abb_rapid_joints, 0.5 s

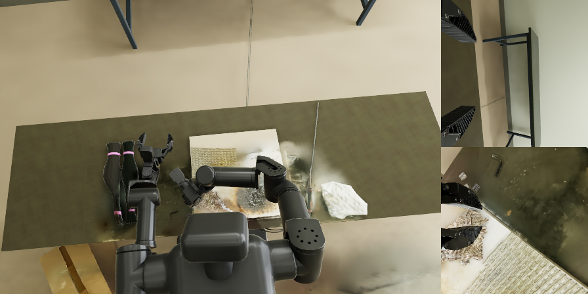R joints -54 -6 90 -81 -130 44 -76, 261 90 56, 0 0 -100, 56 -83 0, 29. L joints -1 11 -3 -89 8 11 -6, 585 236 138, 95 -14 -28, -15 -99 -2, 105. Camera 54 -21 1411, 32 -2 -95, -11 -99 -2
T_ROB_R: MoveAbsJ [-54.1,-6.0,90.4,-81.4,-129.9,44.0,-75.8], vmax, fine, tool0;
T_ROB_R: g_MoveTo 29.2;
T_ROB_L: MoveAbsJ [-1.1,10.8,-3.1,-89.1,7.6,10.6,-5.5], vmax, fine, tool0;
T_ROB_L: g_MoveTo 105.2;

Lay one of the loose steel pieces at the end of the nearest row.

T_ROB_R: MoveAbsJ [-53.9,-6.4,90.4,-80.9,-129.8,43.2,-75.1], vmax, fine, tool0;
T_ROB_R: g_MoveTo 20.8;
